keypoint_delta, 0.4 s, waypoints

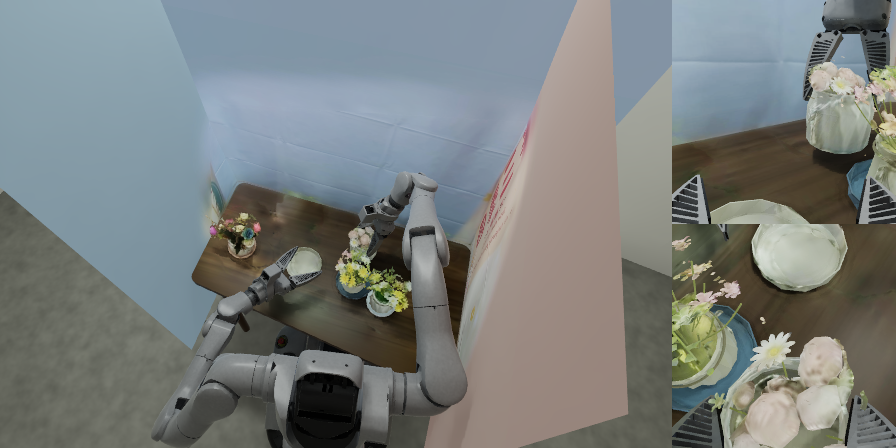R 131 1276 700, -36 93 -11, -29 1 96, 101. L -74 1294 628, 70 26 66, 69 0 -73, 119. Camera 1384, 2 85 52, 100 -2 0

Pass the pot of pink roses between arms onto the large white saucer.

R498497501497501506500499496 L500500500503500497497500503
